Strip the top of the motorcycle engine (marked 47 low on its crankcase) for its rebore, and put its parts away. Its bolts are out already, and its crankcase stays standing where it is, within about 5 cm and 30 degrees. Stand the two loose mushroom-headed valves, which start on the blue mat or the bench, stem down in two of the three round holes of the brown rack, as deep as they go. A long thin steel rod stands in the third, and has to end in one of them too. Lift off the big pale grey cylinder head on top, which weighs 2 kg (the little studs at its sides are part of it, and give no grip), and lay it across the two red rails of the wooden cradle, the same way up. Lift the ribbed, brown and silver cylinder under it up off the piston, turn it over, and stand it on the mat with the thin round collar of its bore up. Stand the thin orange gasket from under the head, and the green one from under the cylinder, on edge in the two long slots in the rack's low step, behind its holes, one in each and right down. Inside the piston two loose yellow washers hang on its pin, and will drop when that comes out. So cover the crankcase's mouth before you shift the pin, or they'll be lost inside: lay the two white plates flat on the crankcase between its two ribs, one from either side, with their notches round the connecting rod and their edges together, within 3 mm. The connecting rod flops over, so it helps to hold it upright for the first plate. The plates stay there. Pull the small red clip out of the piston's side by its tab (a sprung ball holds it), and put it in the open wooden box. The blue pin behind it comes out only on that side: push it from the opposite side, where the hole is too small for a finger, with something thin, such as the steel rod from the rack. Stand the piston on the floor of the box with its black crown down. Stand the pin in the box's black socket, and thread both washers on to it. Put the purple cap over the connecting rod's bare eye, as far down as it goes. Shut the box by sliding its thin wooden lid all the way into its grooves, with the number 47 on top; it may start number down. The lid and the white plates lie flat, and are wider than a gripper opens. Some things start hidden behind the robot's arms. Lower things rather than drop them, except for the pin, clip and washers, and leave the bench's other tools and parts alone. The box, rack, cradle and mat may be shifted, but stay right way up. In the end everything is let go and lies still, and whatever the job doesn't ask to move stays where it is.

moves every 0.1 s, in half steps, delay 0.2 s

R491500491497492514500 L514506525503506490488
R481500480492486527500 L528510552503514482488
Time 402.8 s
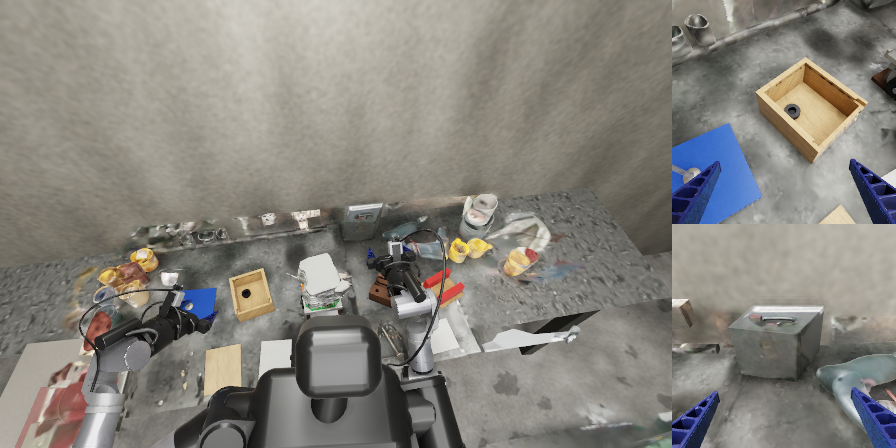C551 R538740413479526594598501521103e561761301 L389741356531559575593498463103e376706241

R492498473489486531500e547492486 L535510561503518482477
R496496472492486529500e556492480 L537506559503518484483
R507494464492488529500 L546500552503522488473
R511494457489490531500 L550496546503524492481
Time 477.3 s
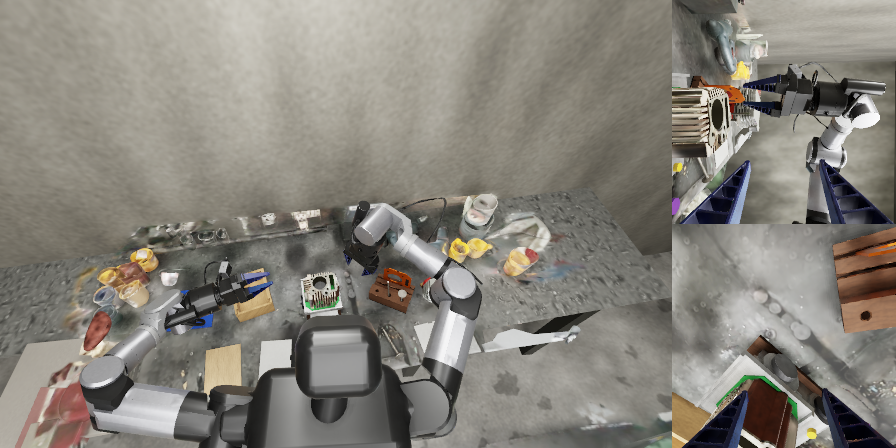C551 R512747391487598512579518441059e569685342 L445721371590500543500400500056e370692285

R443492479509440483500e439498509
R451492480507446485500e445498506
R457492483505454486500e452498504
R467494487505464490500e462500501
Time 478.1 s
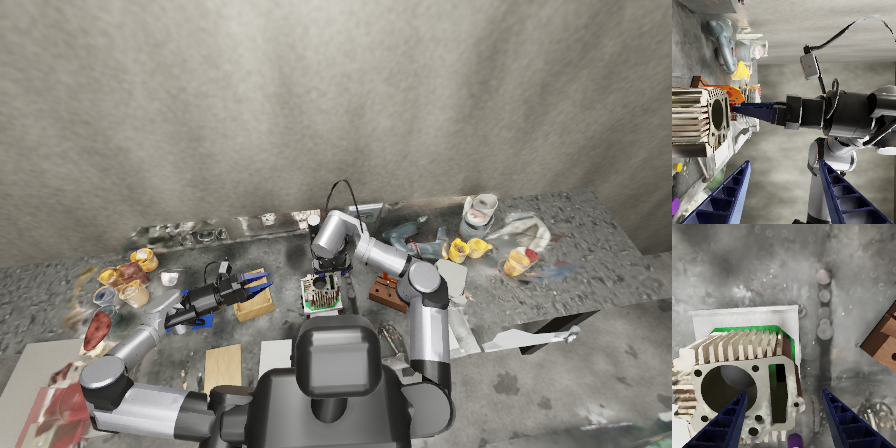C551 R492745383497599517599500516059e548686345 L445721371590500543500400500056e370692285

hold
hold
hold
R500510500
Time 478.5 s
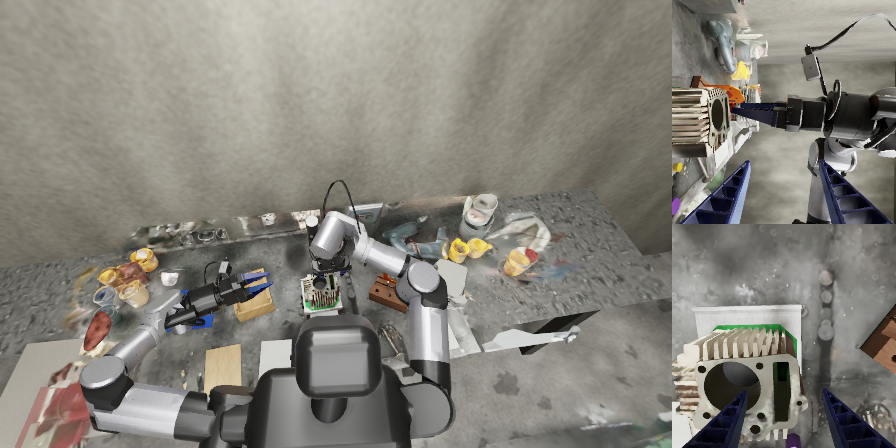C551 R492745383497598517598499518059e547686345 L445721371590500543500400500056e370692285

R498520498
R502532496
R502534498e506498500
R502532498e504492498
R504522500
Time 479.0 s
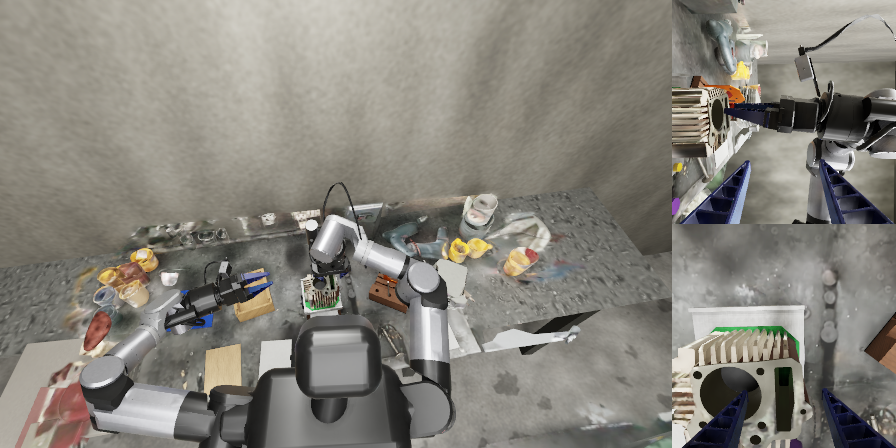C551 R491748383497598518598499518059e548687346 L445721371590500543500400500056e370692285

R502518498
R502516498
R502518500
R502518500
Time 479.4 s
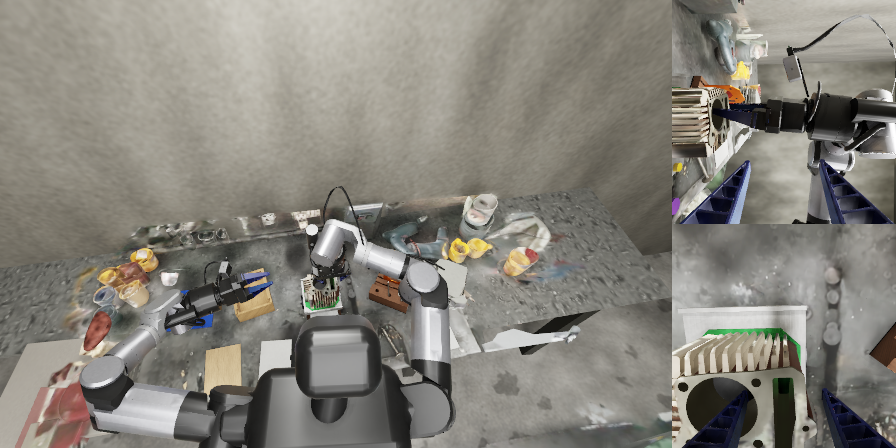C551 R491753383497598518598499518059e549687346 L445721371590500543500400500056e370692285

R502518498
R500512498498500500460e498492500
R500506498498500500460e498490498
R504498502500500498460
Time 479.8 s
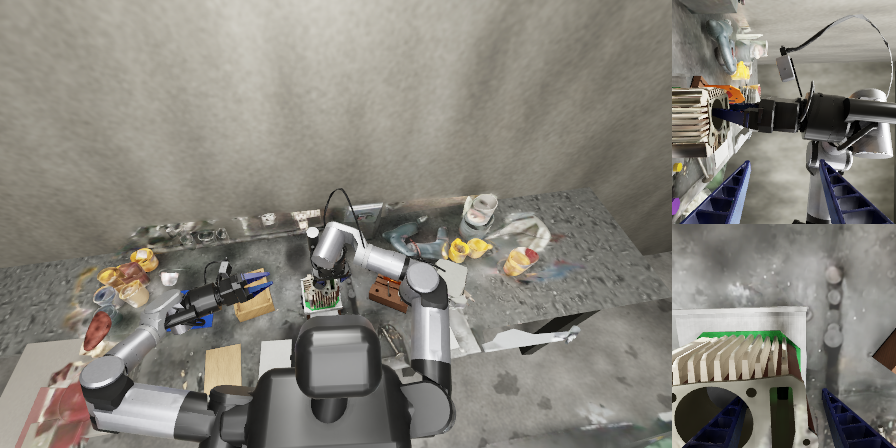C551 R491756383497598518598499518059e549688346 L445721371590500543500400500056e370692285

R502498502500500498460
R502498502502500500460
R504498502502502500460
hold
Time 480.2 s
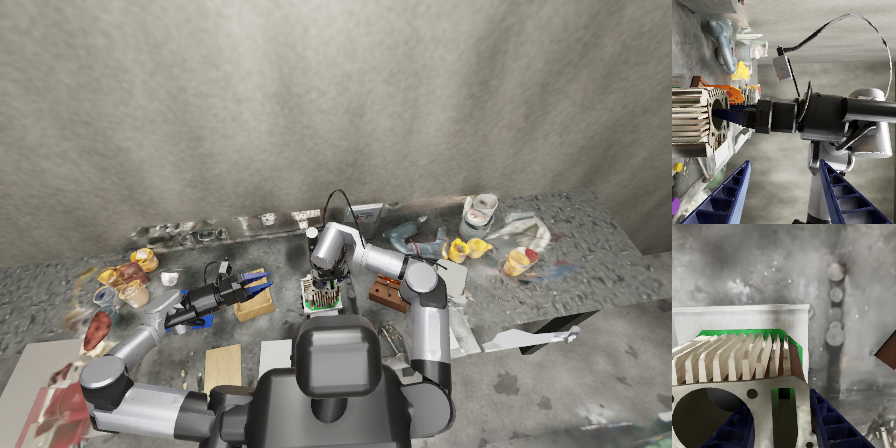C551 R491757382497599517598499518040e549687346 L445721371590500543500400500056e370692285

hold
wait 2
R500486502
R500474502
R500458502
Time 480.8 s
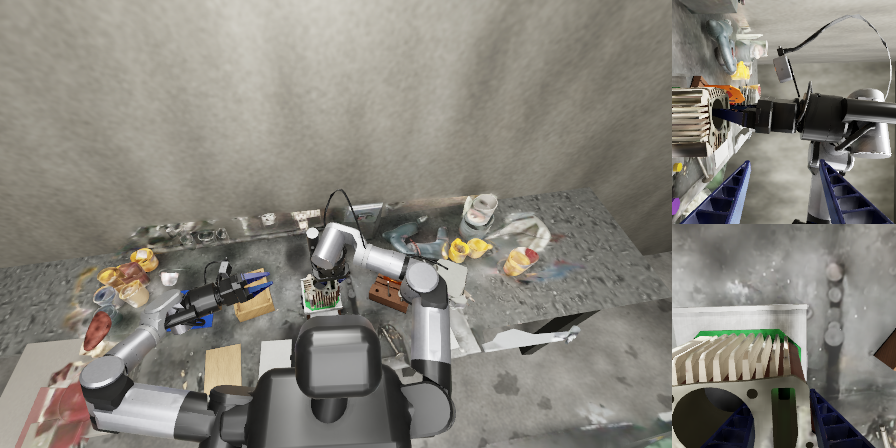C551 R491757382498599517598499518040e549686346 L445721371590500543500400500056e370692285

R498448502
R498440502
R494436502
R496432504e491454487
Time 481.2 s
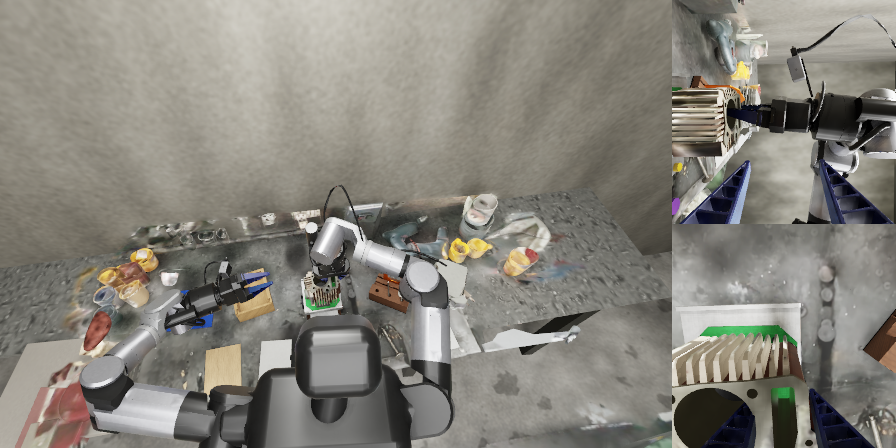C551 R492750382499599517598498518039e548683345 L445721371590500543500400500056e370692285

R496432504e489452485
R498456504
R498484502
R494496498
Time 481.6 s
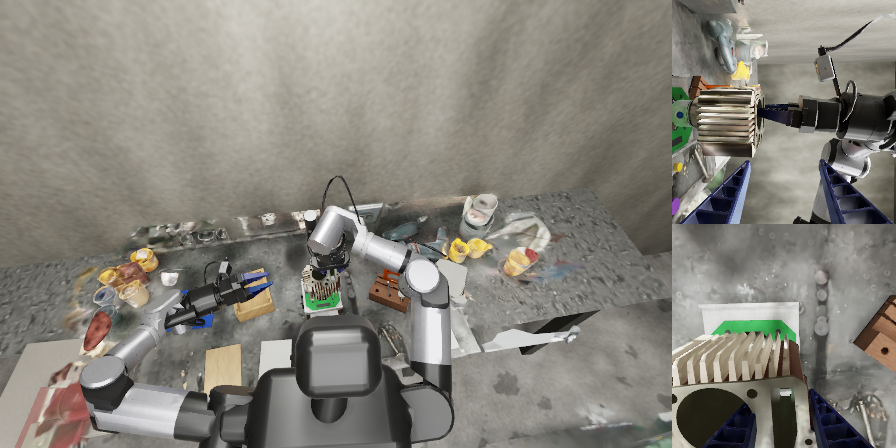C551 R492738383499598517598498518039e546676343 L445721371590500543500400500056e370692285

R492496497
R492496497
R492496497
R494496500
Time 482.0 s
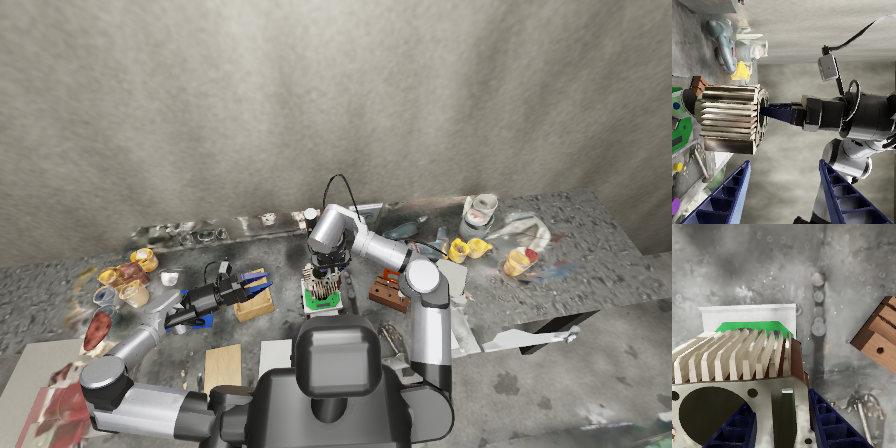C551 R492737383499598518598498517039e546675343 L445721371590500543500400500056e370692285

R496496500
R496496500
hold
hold
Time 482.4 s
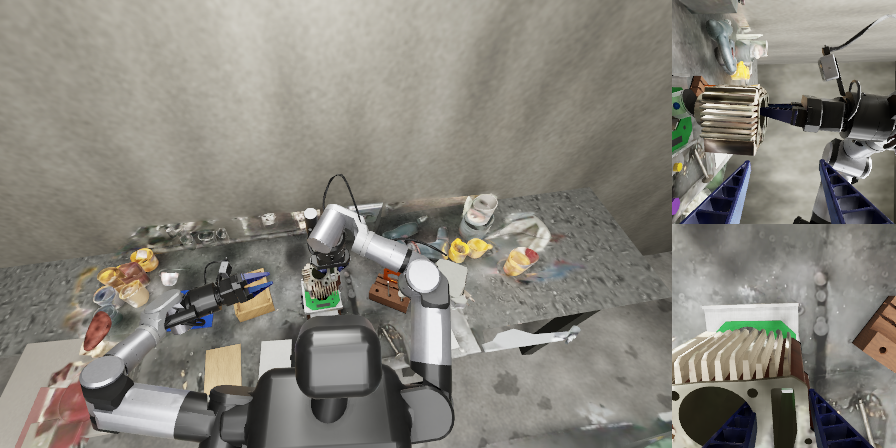C551 R492737383498598517598499518039e546675343 L445721371590500543500400500056e370692285

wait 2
R500496500499500516490
R500492498497500532490
R506494498497502538490
R504496494497502538490
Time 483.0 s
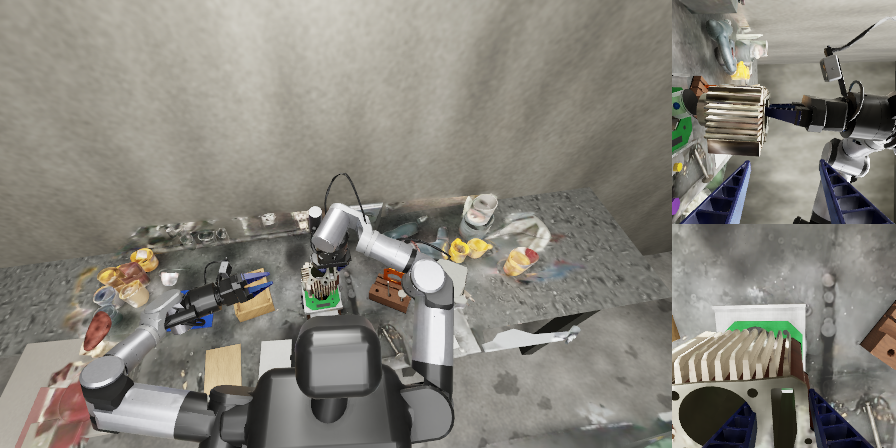C551 R491736383493598517598504518039e549675343 L445721371590500543500400500056e370692285

R500494494497502540490
R498494494497502540490
R498494496495500540490
R498494496495500540490
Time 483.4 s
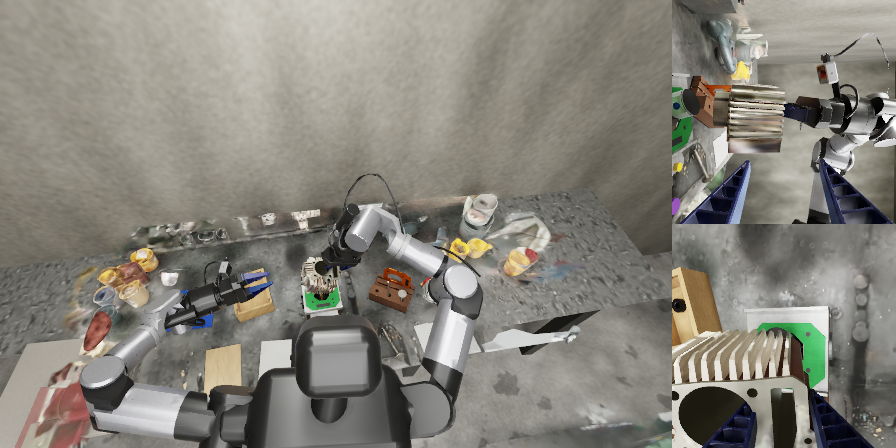C551 R492734383463592516593534516039e569680340 L445721371590500543500400500056e370692285

R498490496495502540490
R498490494493500540490
R498488494493500540490
R498488498493500540490
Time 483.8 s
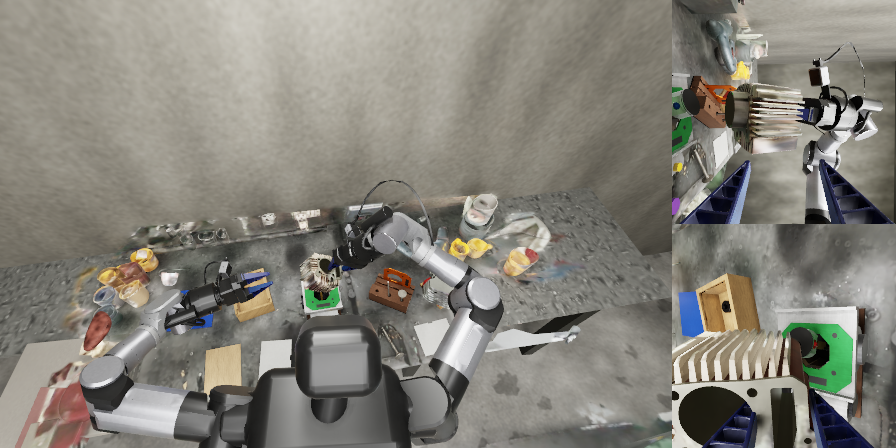C551 R492732382439578514580559514039e583688336 L445721371590500543500400500056e370692285

R498488498493500542490
R498486498491500541490
R500486498491500541490
R498484498489500541490
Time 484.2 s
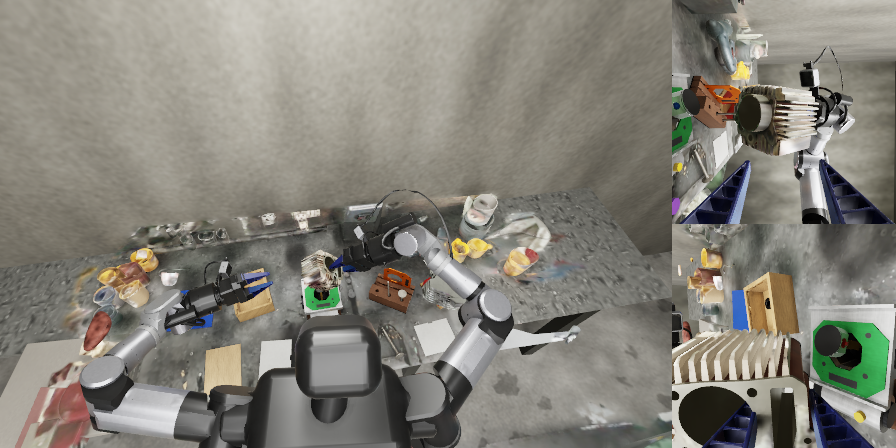C551 R492730382422562510563577513039e590696331 L445721371590500543500400500056e370692285

R498484498489498541490
R498484498489498541490
R500484496489496541490
R500482494489496541490
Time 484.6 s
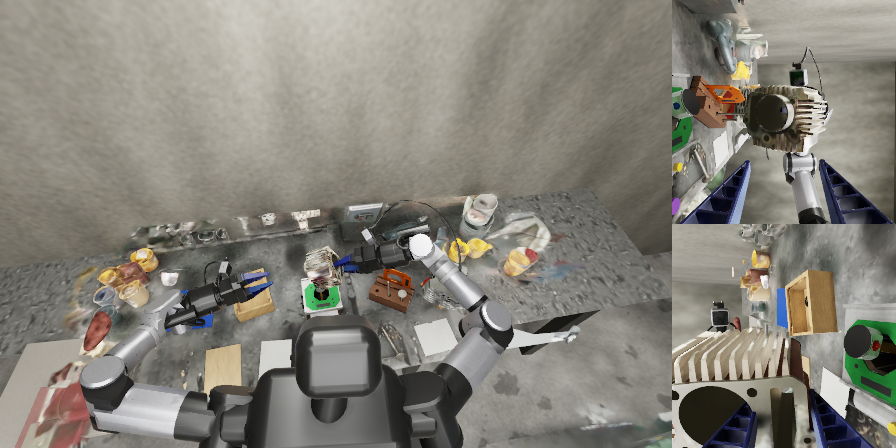C551 R493728382408539506539592509039e594707328 L445721371590500543500400500056e370692285

R500480496487496541490
R500480496487494543490
R500486496492496527490
R500490498495500510490
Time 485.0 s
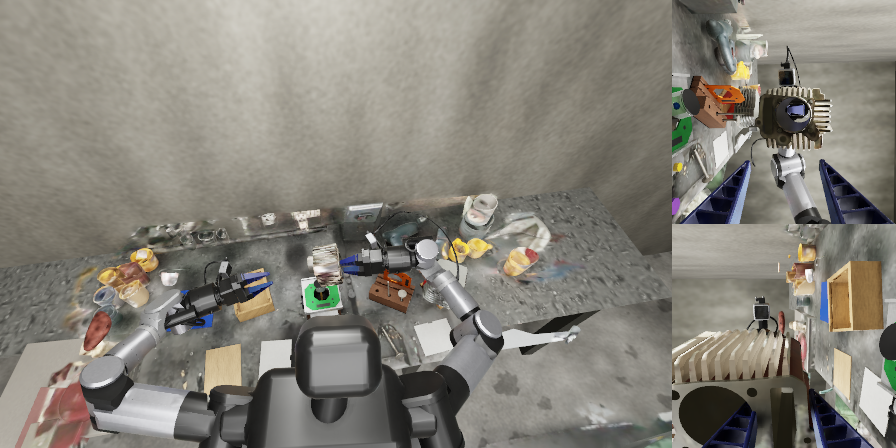C551 R493726381400509501509600503039e591720326 L445721371590500543500400500056e370692285

R498486494
R497488492
R495490492498496506490
R496490494498496506490
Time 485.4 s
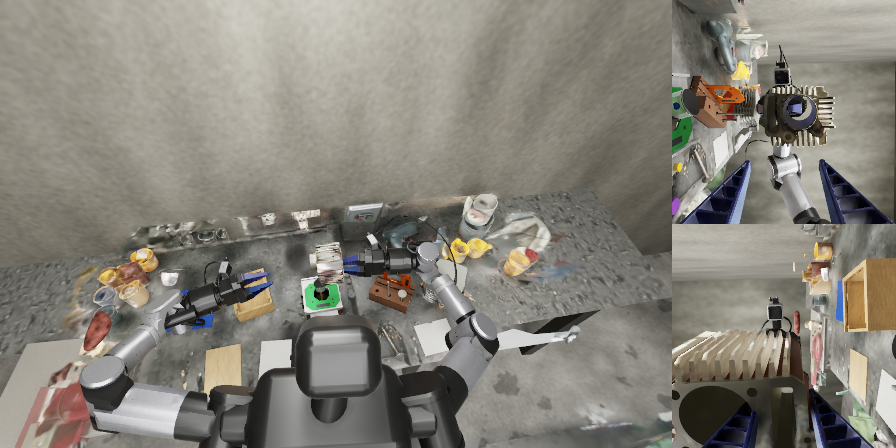C551 R494725382400503502503600501039e589724326 L445721371590500543500400500056e370692285

R498490496
R498492498
R498496498
hold
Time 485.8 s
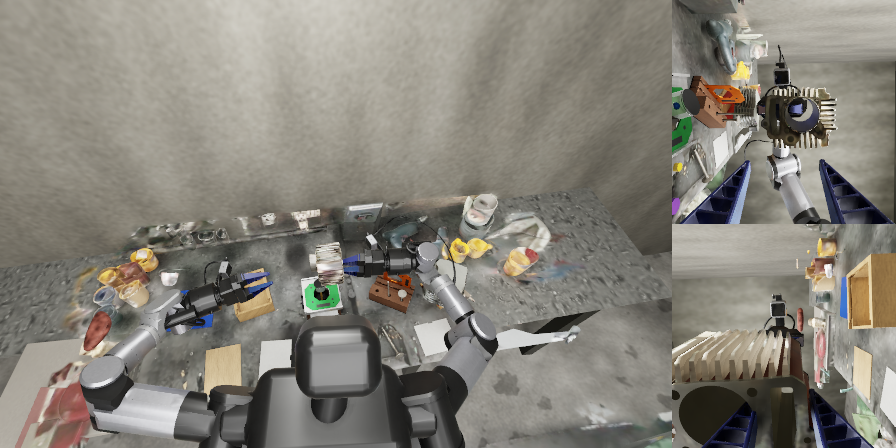C551 R494725381400502500502600500039e589725326 L445721371590500543500400500056e370692285

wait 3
L512496503500504500500e502506506
L543480513498508500500e502516520
L576458528496510500500e507524537
L602430532500512500500e512526549
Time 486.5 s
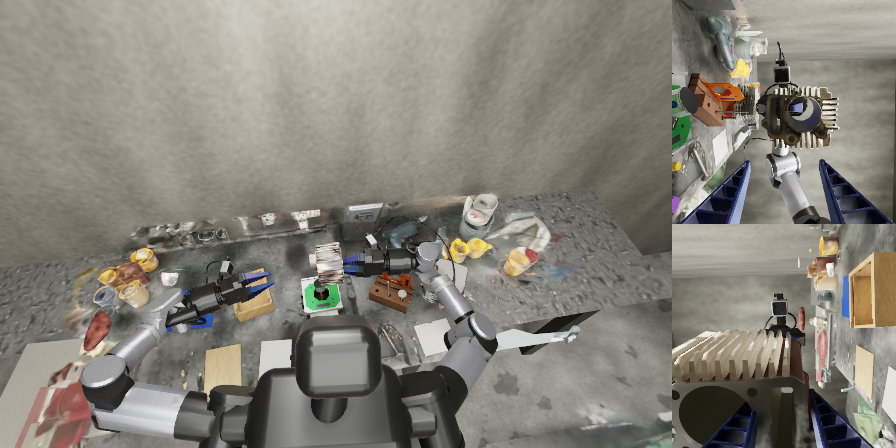C551 R494724381400501500501600500039e589725326 L446721371591500542500400500056e370692285

L606414531504510500500e518522556
L590412523508506499500e518514550
L559436513506504496500e513506533
L524472504e507502517
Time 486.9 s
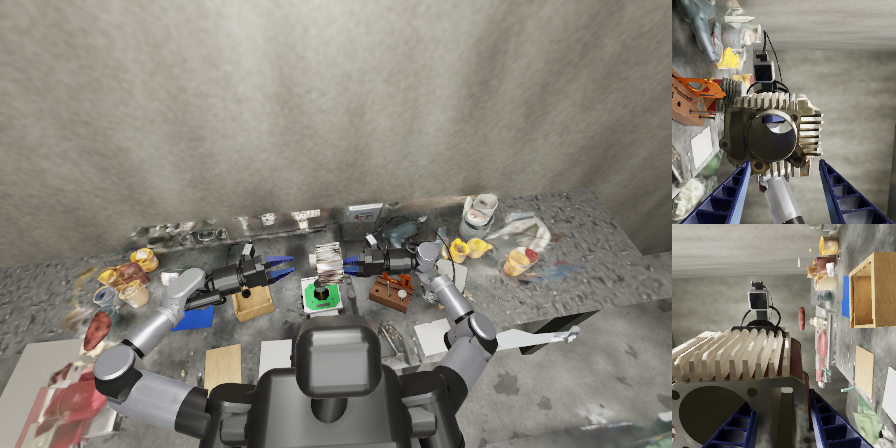C551 R494724381400501500501600500039e589725326 L467708378594501535501400502056e372698295

L504496500
hold
hold
hold
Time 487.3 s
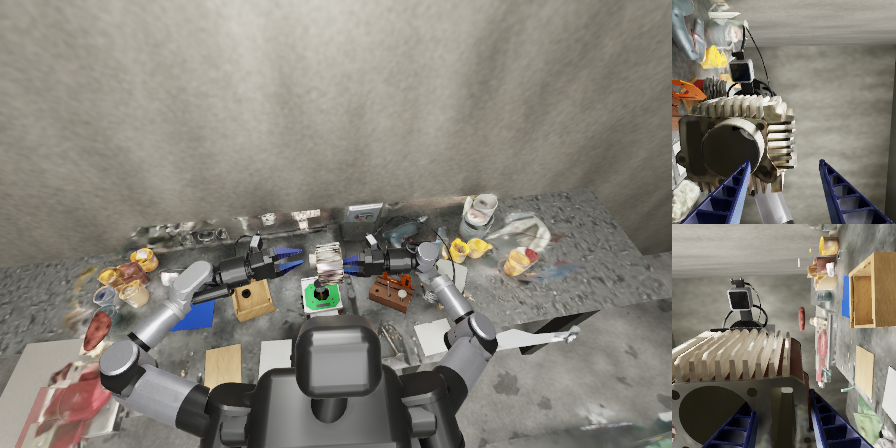C551 R494724381400501500501600500039e589725326 L472702379594499534499400500056e374699299

L507504507
L513506509
L533504513
L545504514502500502500
L538500505
L530498502
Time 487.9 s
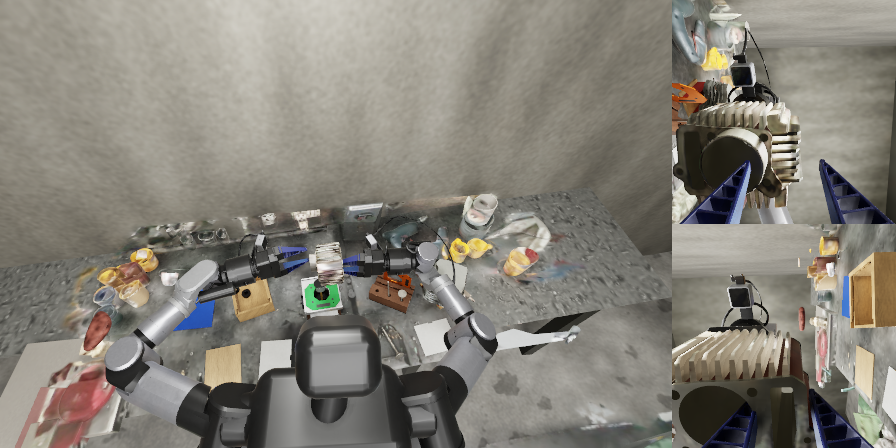C551 R494724381400501500501600500039e589725326 L475703381594500534499400501056e375700301

L530500504
L528500502
L522498502
L518500501
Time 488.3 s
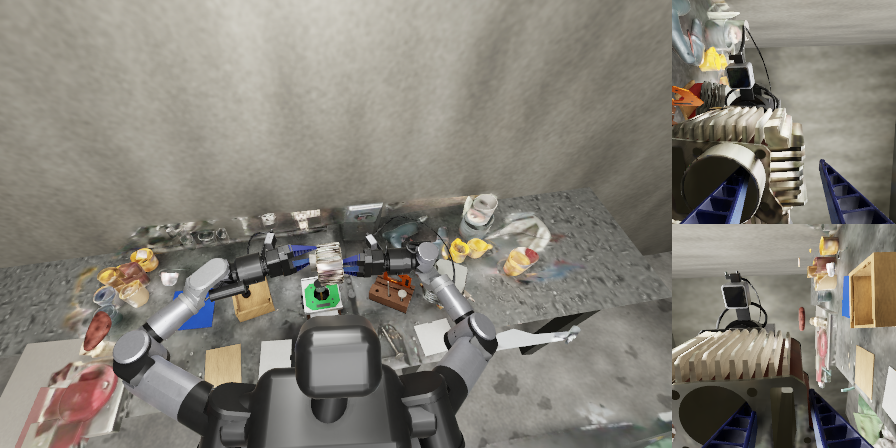C551 R494724381400501500501600500039e589725326 L482704382594500534500400500056e377701305

L516500499
L514500499
L512498501
L512500501
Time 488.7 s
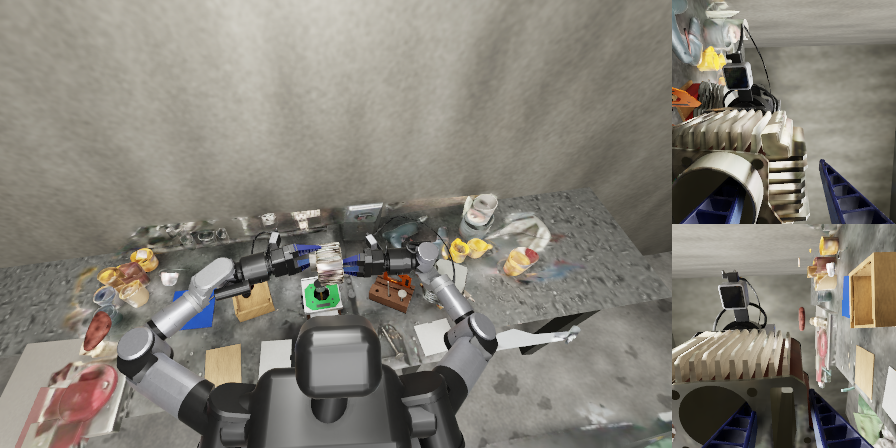C551 R494724381400501500501600500039e589725326 L486704383594500534500400500056e379702308

L510500501
L508500501
L506500498500500500460
L504500498500500500460
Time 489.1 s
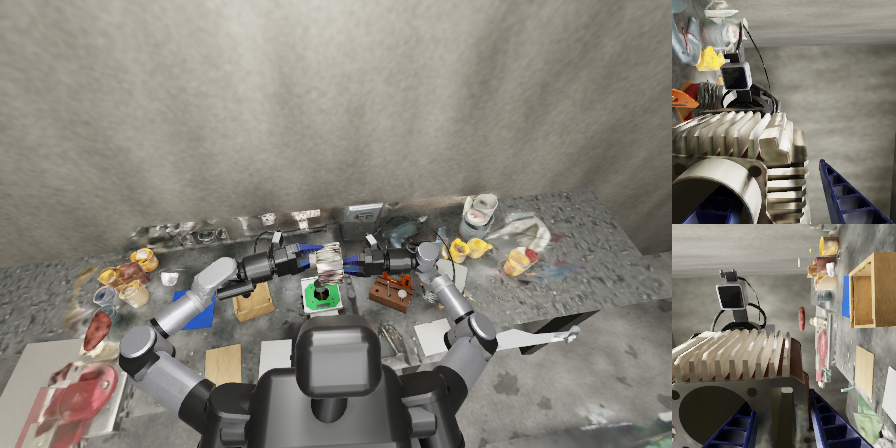C551 R494724381400501500501600500039e589725326 L488704383594500534500400500056e380702309

L502498498500500500460
L500498498500500500462
L500500498500500500462
L500500498500500500462
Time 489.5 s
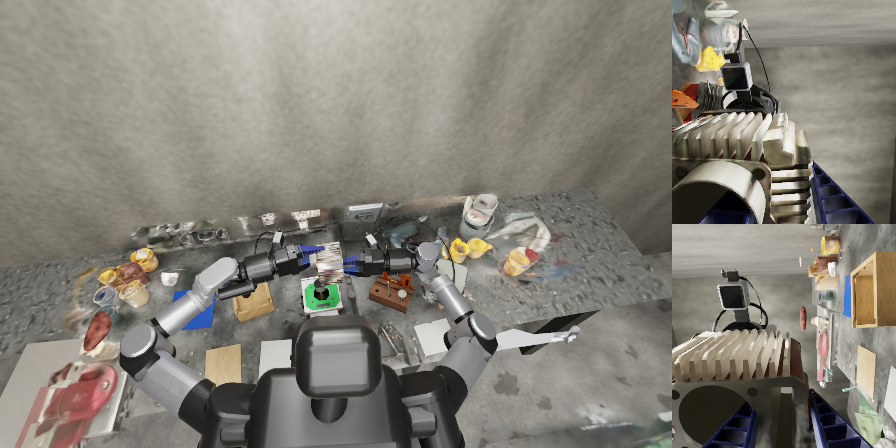C551 R493724381400500500500600499039e589725326 L488704383594500534500400500039e380702309

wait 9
R500500500500502500520
R500500500500502500520
R500500500500500500516
R502508500 L500494504
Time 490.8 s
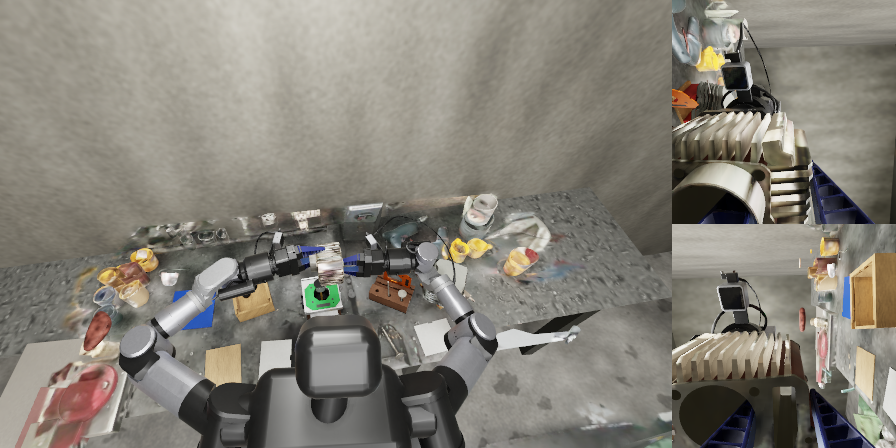C551 R493723381400500500500600500048e589725326 L488704383594500534500400500038e380702309

R500506498 L500494504
R498506498 L500494502
R498506496 L500494502
R522506502 L500494502
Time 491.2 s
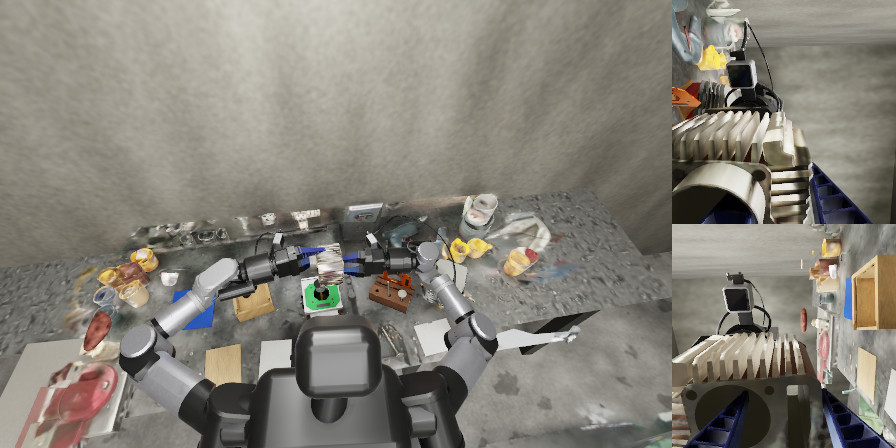C551 R494723381400500501500600500058e589724326 L488704382594501534501400500037e380702309

R542506505 L500494502
R547502514
R527504508
R521502508
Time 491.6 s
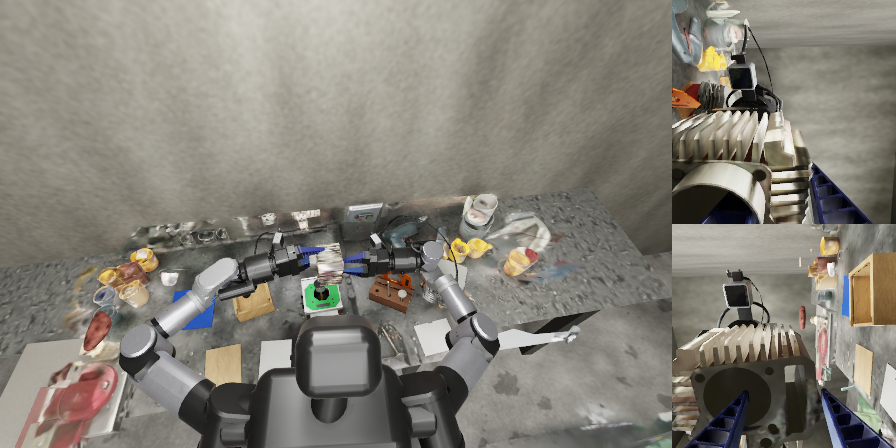C551 R498724381400500500500600500057e590724325 L488704383594501535501400500037e380702309

R524502506
R525502508
R520500506
R518500505
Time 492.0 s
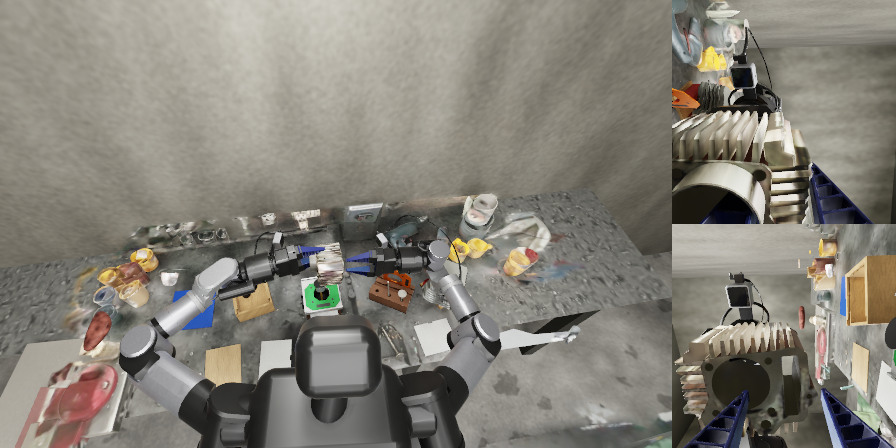C551 R503724382400500500500600500057e590723325 L488704383594500535501400500037e380702309

R516500505
R515500507
R516500505
R512500505
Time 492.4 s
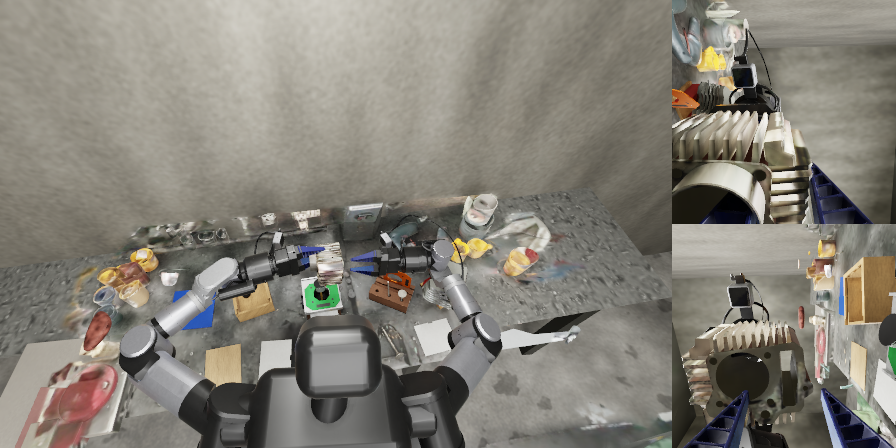C551 R506724383400501500501600500057e591723325 L488704383594500535500400500037e380702309

R506500504
hold
hold
hold
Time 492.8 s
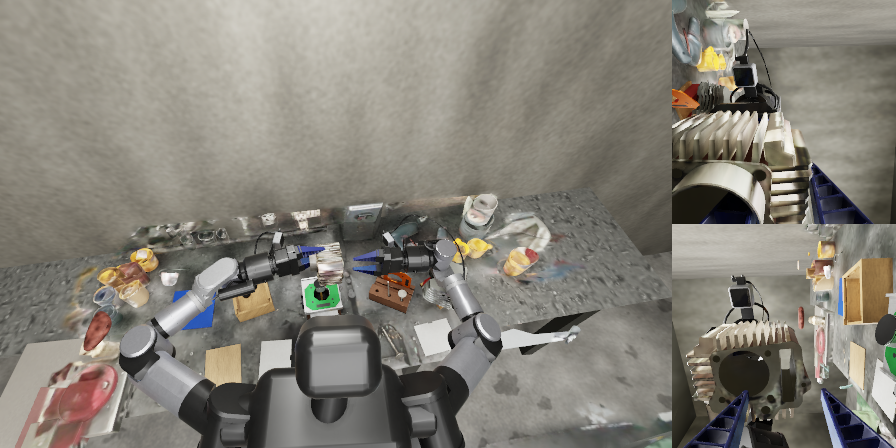C551 R508724383400501500501600500057e591722325 L488704383594500535500400500037e380702309

R477516490513502489500 L480508504497500508490
R453532480524502478500 L457516511495500516490
R464526477515500485500 L465518515497496512490
R467526481515500485505 L463518515497496514490
R461536483524502478505 L453524510495498518490
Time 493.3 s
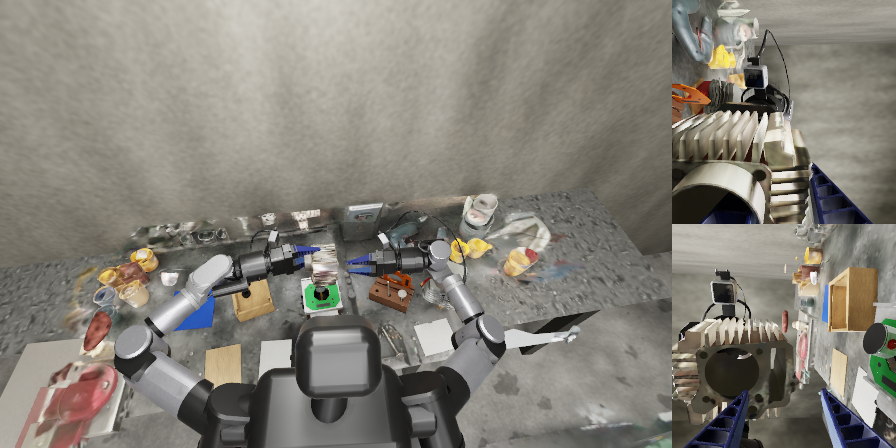C551 R503727382400509502509599510057e593721324 L484705384594506534506400502037e379698307

R460532477530498476506 L438526517496496522490
R468530477532498478500 L438526517496496522490
R473524484532498478500 L441526511498496520490
R475520484530496480500 L439526513498496520490
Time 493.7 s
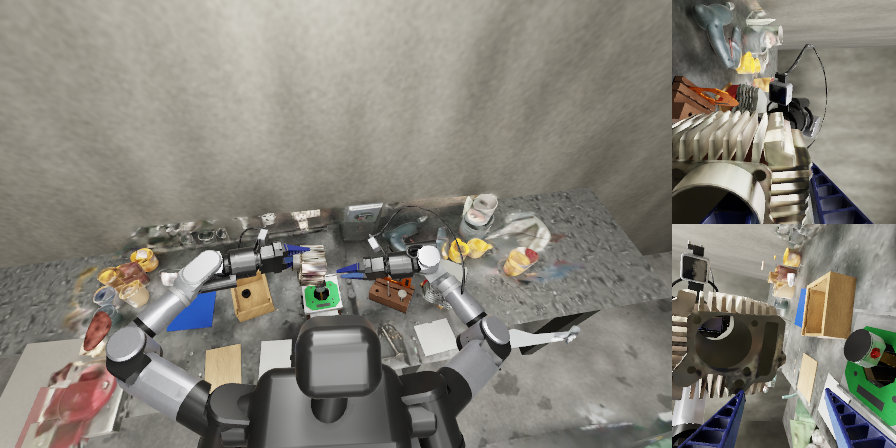C551 R496733379402521505521595524063e595720322 L476708385592517535517401505037e377693305

R479518488532496480505 L437528511496496520490
R483518489532496480505 L437526511498496520490
R487514489532496480505 L437526511498496520490
R489512491532494478500 L437526509498496520490
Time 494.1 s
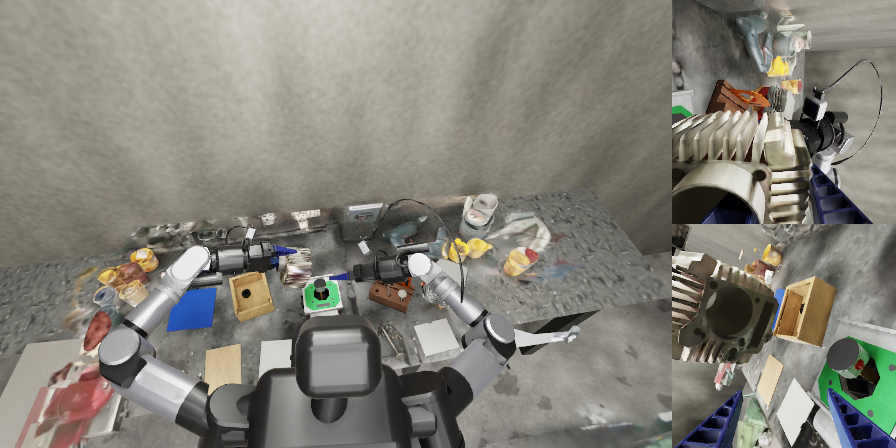C551 R491738377407535511536580548068e597716322 L463714386588532534532406506037e377688302

R491512491532492478500 L437526509498496520490
R493510493532492480500 L435526507498496520490
R494510496532494480505 L437526507498496520490
R496508496532492480505 L435526507498496520490
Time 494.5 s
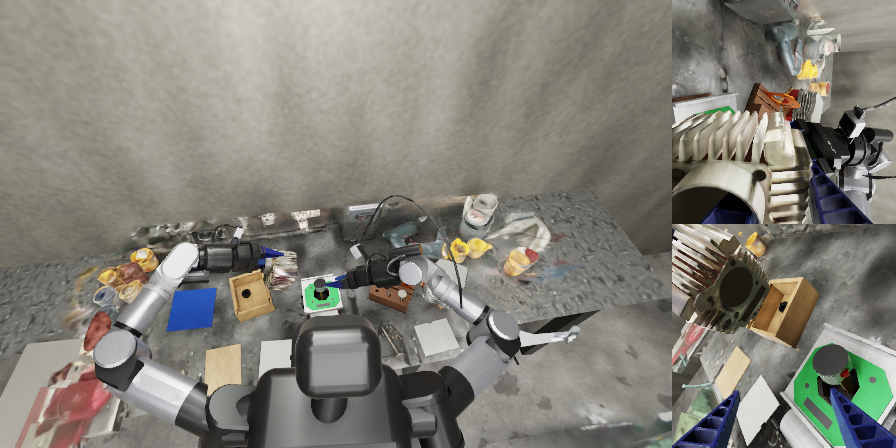C551 R489741376412545517544561566071e598711322 L451719386582545534545411508037e376686301

R498508494530490480505 L435528505498496520490
R500508496530492480500 L435528505498496520490
R500506498530492480500 L438528503498498520490
R502506496530490478500 L438528503498498520490
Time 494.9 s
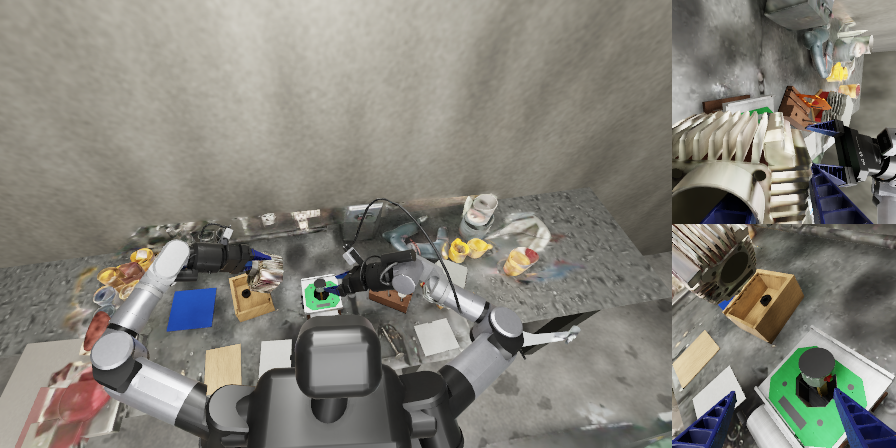C551 R489743376418553524547537580078e599706323 L439724386575557534558419509037e376684300

R504506498530488478505 L436530503498498520490
R504506498530488480505 L436530501500498520490
R506508500528488478505 L436530501500496520490
R508508499528488478500 L436530499498498520490
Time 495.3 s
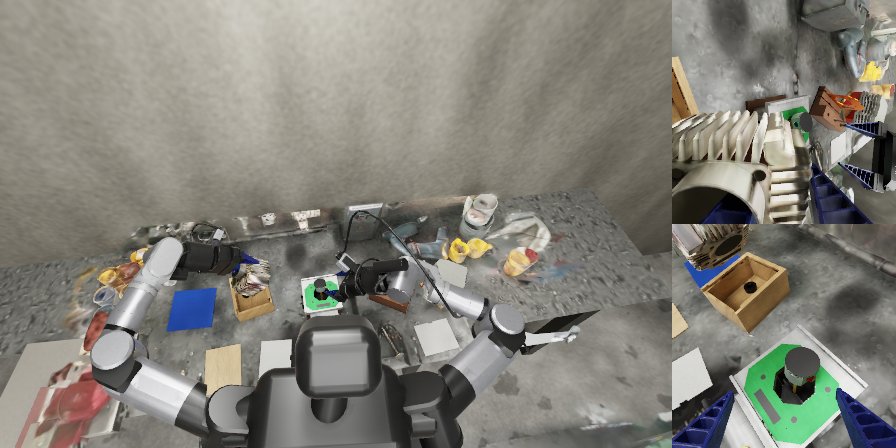C551 R490744376425558531545511589081e599702324 L428729385566567533568428510037e376683300

R508504501528488478500 L436532499498498522490
R508508501528486478500 L438534499498498522490
R508506503528486478506 L440534497498498520490
R510510501526486478506 L436534497496498520490
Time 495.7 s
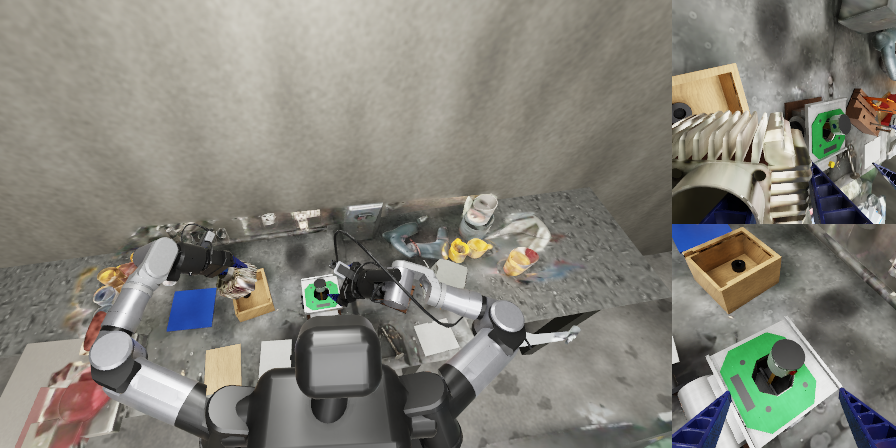C551 R492745377431562537538488592085e598700324 L417734385557575533577437510037e376683299

R508508501526484478506 L436536495496498520490
R510510501526484476500 L438536497496498522490
R510510503524484476500 L440538495496500522490
R510512503524482478500 L440538495496500520490
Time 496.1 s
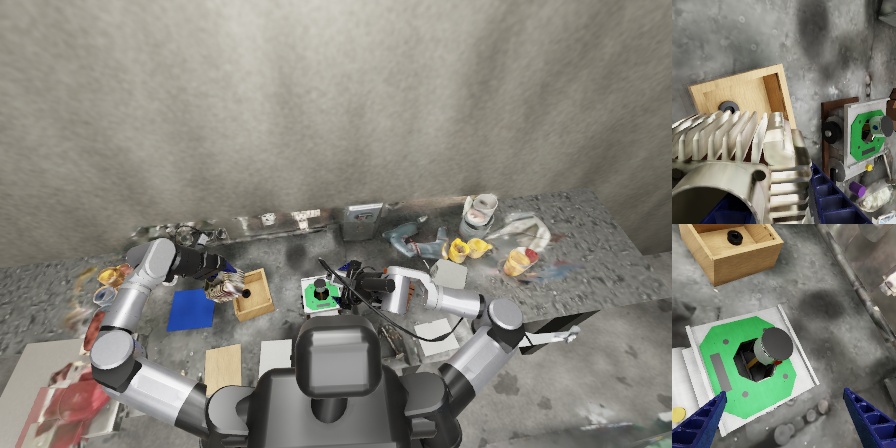C551 R494746378438565543522462590092e597698325 L405741384545584531586450511037e376683300

R510514505524482478500 L440540493496500520490
R510518503522482476500 L438542493496500522490
R508518503522480476500 L439546491494498522490
R508518503520478478500 L441546491494498522490
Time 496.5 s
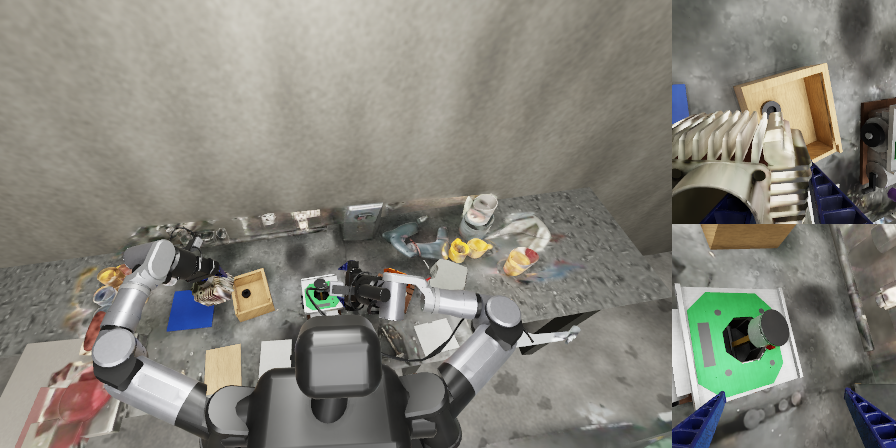C551 R497749380444567548503444583093e596697326 L395747383533590529592462511037e377683300

R508524503518478477500 L441548491494500522490
R508526505520478478500 L441548491492500521490
R506530502518474479500 L439548489492500521490e507500513
R502534500516472479500 L441548489492500521490e505498510
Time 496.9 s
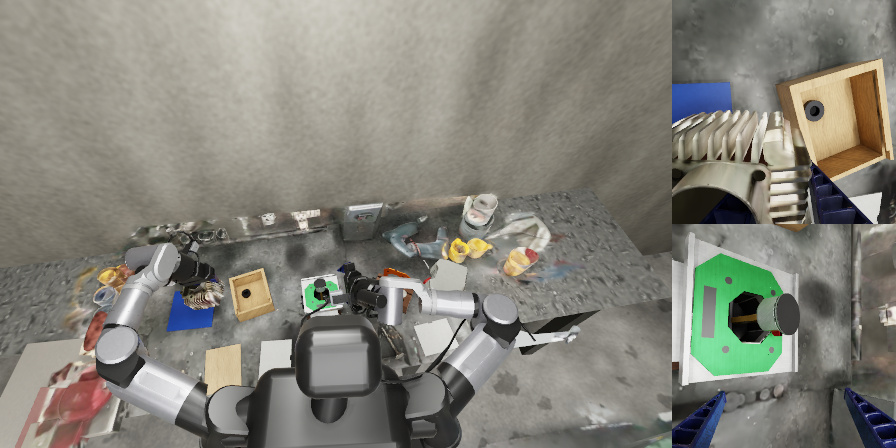C551 R498752381448569550480433572093e595697327 L385755382521594526596475512037e377684302

R504540504514474481500 L441548491492500523490
R500544502511472483500 L444548492492502523490
R498546502507472487500 L449548490492500521490
R496544502505476490500 L453544488493500517490
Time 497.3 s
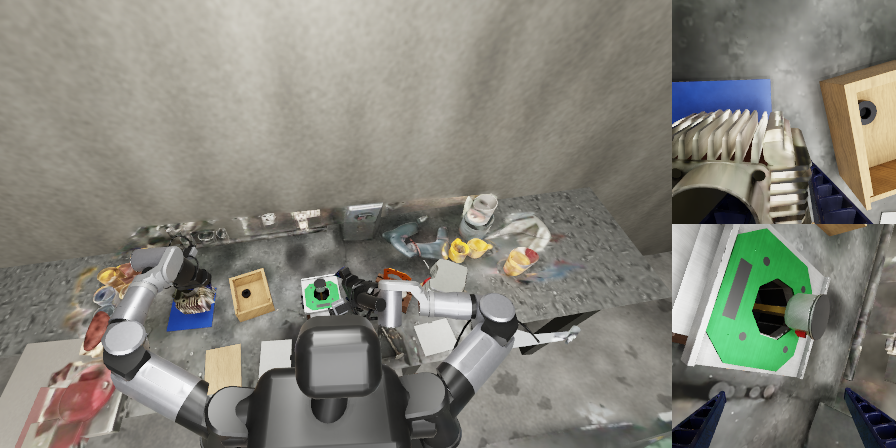C551 R498758381448571548459430558093e595698327 L376762381510597522598488512037e378685304

R498540502502480494500 L457538489493500515490
R498534500500484496500 L469522491495500510490
R498528500500488496500 L479510490498498506490
R496524500500490498500 L483506493
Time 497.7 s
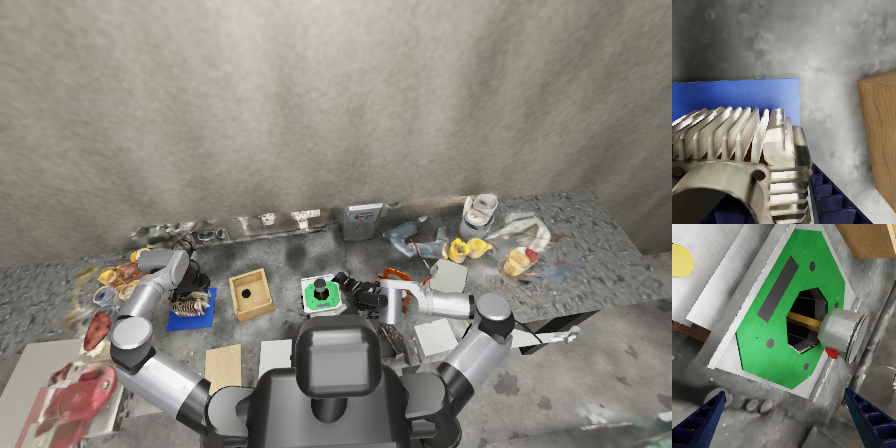C551 R497767382444573541443431544093e595700328 L370770380499598518599498511036e379687307

R498518500500492500500 L481506492
R500516500500494498500e494482506 L481506492
R500516498498494498500e491476509 L481506492
R500510502500494498500 L486506495
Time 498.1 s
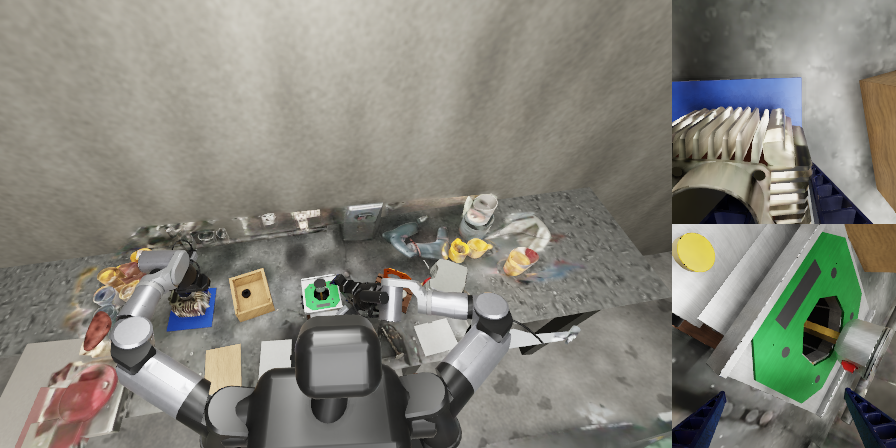C551 R496771382442573537439432540093e594700328 L369770380499598518599499512036e379687307

R502512502500496498500 L490504497
R498512500500494498500 L494502498
R498508500e491478507
Re494478506
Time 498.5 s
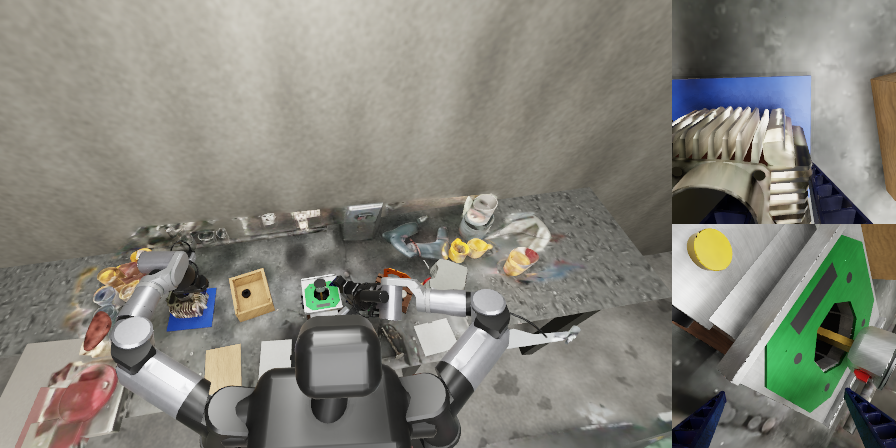C551 R496773382442574534436433537093e593697329 L368771379497598517599501512036e379687307

hold
hold
hold
hold
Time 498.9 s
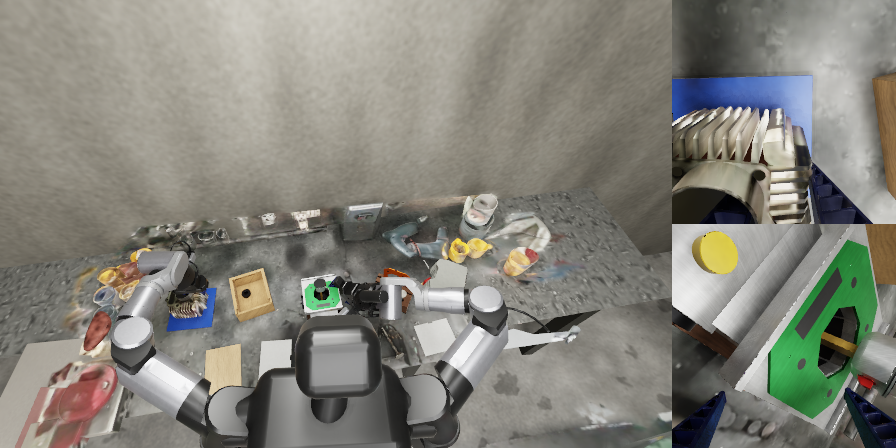C551 R495774381442574533436433536093e592695330 L367771379497598517599501512036e379687307

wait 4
L500504500
L502508500
L502510498
L504508500
